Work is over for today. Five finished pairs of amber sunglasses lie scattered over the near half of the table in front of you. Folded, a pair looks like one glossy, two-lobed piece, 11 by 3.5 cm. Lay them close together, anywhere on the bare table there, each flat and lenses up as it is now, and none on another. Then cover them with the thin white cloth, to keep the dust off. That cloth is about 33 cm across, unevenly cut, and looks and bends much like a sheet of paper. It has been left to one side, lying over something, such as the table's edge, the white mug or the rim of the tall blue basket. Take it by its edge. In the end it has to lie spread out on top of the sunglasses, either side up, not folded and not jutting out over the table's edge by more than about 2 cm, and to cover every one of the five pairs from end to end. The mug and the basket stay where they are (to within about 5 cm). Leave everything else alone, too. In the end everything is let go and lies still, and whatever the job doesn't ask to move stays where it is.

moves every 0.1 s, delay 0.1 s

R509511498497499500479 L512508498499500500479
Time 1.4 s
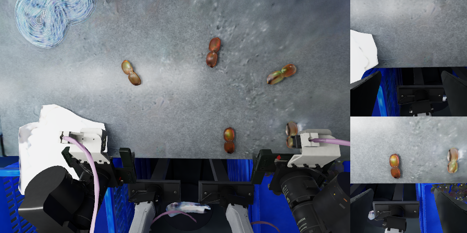C600 R551616209500589546600499501087 L455616207500588547600500499087

R519522496494499500479 L525515496498499500479
R526530495493498500488 L533519494498498500489
R527530497493496500500 L534516492500496500500
R526530497493494500500 L532515491500495501500
R526531498493494500500 L532516491500494501500
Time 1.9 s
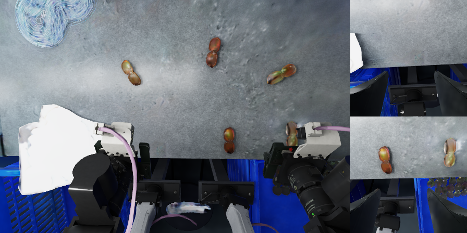C600 R559626206501593536600499499067 L467625206503591542600499496066

R526531498493494500500 L532517493500493501500
R526531498493494500500 L531518493500493500500
R527531497493494500500 L531517494500493500500
R527532497493494500500 L531516494500493500500
R528532496493494500500 L532517494500493500500
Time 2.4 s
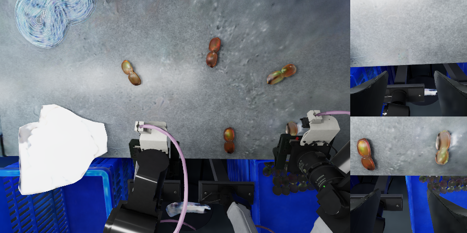C600 R571640205500597525600499502067 L482634203502593537600500497066

R528532496493494500500 L532519495499493500500
R530532495492494500500 L532521496499493501500
R530532495492495499500 L533523497498493501500
R531533495491495498500 L533523497498494501500
R531533494491495498500 L533523497498494501500
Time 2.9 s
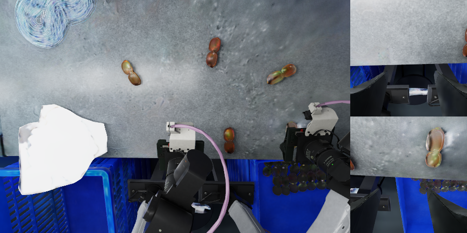C600 R582653203498599514600502506067 L497642200501594534600500499066

R531533493491495498500 L534523497499494501500
R531533492491496499500 L534523497499494501500
R527533493492496499500 L534523497499494501500
R524533494493496498500 L533524497498494501500
R516528495495496498500 L534524496498495501500
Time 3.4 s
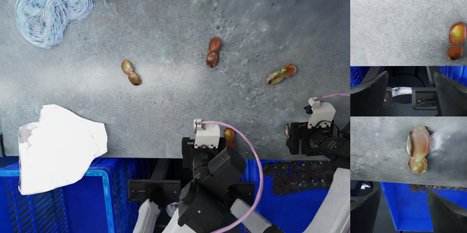C600 R593668202498600503600502509067 L512652198499595530600500501066

R511524496497497499500 L535523497499495500500
R507518497 L537520498500495500500
R506514497 L537518499500495499500
R504510498 L539517501501496498500
R504507498 L540513503502496497500
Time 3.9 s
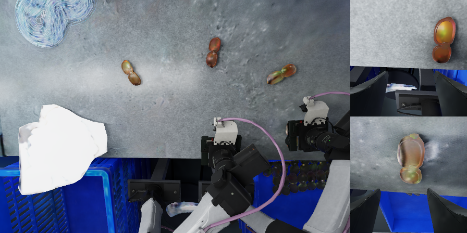C600 R595676201499600500599501512067 L526664195496597524600504503066

R504506499 L531506504502497497500
R504504499 L525506504502497497500
R504504499 L522507505502497497500
R504503498 L522508505502498497500
R504503499 L519506504502498498500
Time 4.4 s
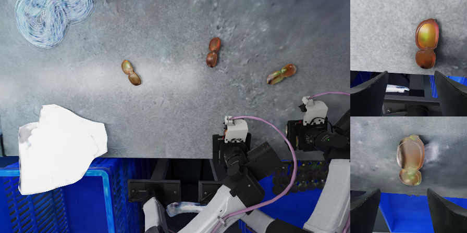C600 R595676201499600500599501512067 L534671194495597523600504505066

R503503499 L515504505502499497500
R502502499 L513503505503499497500
R501500500 L511504505502499497500
L508507502
L506509501
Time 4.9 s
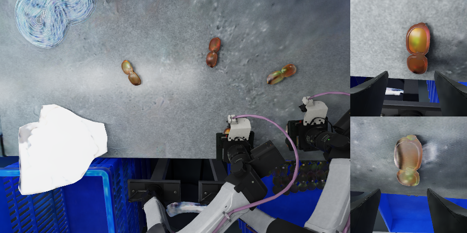C600 R596677201499600499599501512067 L538674195497597524600501506066

L505511500
L503511498
L502509498
L502507498
L502505498
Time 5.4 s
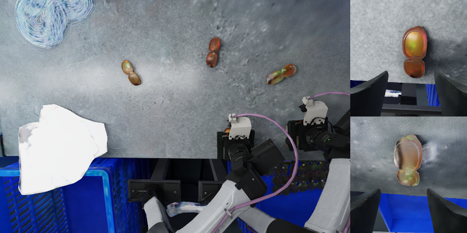C600 R596677201499600499599501512067 L539676196498597524600501507066

L502505498
L502505498
L502505498
L501504499
L500502499
hold
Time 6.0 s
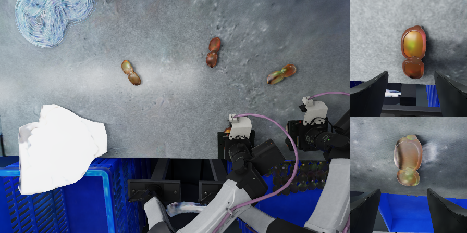C600 R596677201499600499599501512067 L539677195497597524600501507066

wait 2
L500513501
L501527501
L499532499500499502500
L497530497499499503500
L499519499
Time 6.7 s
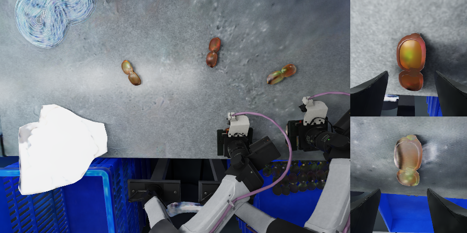C600 R596677201499600499599501512067 L540685195498597524600501507066

L499512501
L499505501
L498504501
L497504500
L497504500
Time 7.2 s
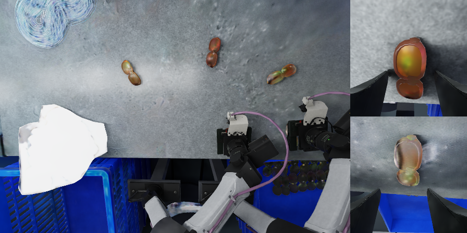C600 R596677201499600499599501512067 L540688195498597524600500508066

L497504500
L497504500
L497504500
L497504500
L497504500500499501460
L497504500500499501460
L497504499499500502460
L497504498499500502466
L497504498499500501467
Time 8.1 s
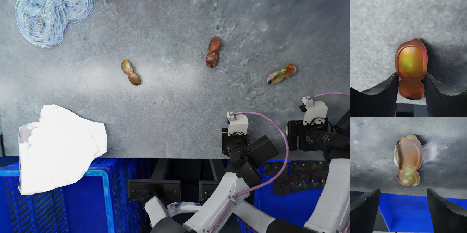C600 R596677201499600499599501512067 L540688196498597525600500508034

L497504498499500501467
L497489498
L497474498
L499460501
L507446508502500497490
L514439523505502492490
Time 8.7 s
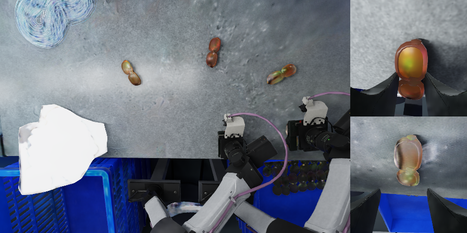C600 R596677201499600499599501512067 L535686192489598519599509508034

L514438533507503490490
L506450541506505491490
L500460548505507492490
L497471551504509493490
L496480549502510495490
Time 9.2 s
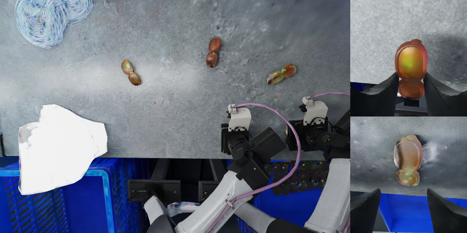C600 R596677201499600499599501512067 L536673204494597523600505507034

L495484546501511496490
L495484546501512496490
L496481548502512495490
L496481549503512495490
L495481549503512495490
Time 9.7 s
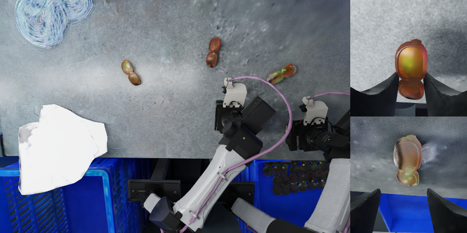C600 R596677201499600499599501512067 L530674221495598521600505499034

L495482548503512495490
L495482548503512495490
L495482546503511495490
L498482535504509494490
L500487528504508494490
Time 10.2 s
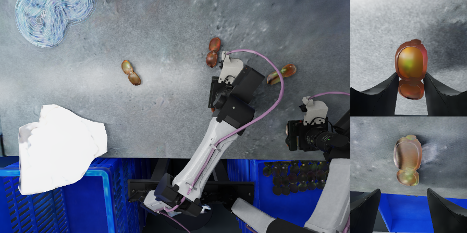C600 R596677201499600499599501512067 L525675238497598520599505490034

L501489523504508495490
L502491523504507495490
L502490520504505495490
L502489517504504494490
L504487515505503494490
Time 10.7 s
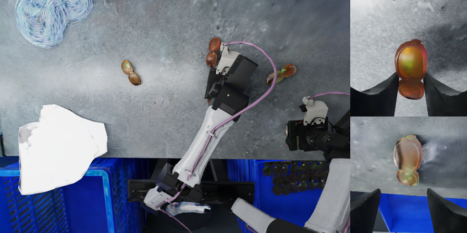C600 R596677201499600499599501512067 L524680243498598519599505485034

L505488513505503494490
L503491510504503495490
L502494508503503496490
L500496505502502497490
L500493506502502496490
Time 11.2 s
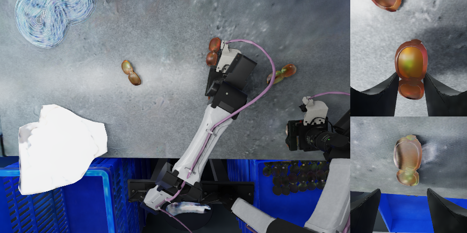C600 R596677201499600499599501512067 L524681246500598522599504484034

L500490505502502497490
L500487506502502496490
L501487507502502496490
L501487507502502496490
L501487507502502496490
L501487506503502497490
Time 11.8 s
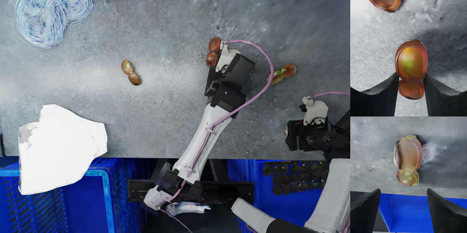C600 R596677201499600499599501512067 L524683246500598521599503484034

L502487506503501497490
L504487505503501498490
L504487505503500498490
L502490504503500498490
L500494500
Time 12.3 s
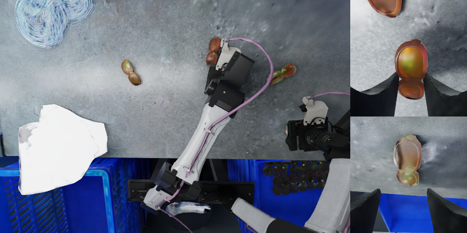C600 R596677201499600499599501512067 L524681247503597523598501482034

L499496499
L499496499
L499496499
L499497498
L499499498
L499502498
